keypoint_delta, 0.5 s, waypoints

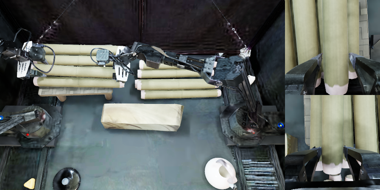R -110 792 498, -47 88 11, 1 -12 99, 43. L -408 771 502, 42 90 14, -2 16 -99, 48. Camera 959, 2 90 44, 100 -2 0

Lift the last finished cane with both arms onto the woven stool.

R503498503494495516494497488 L497513502503494519501502481
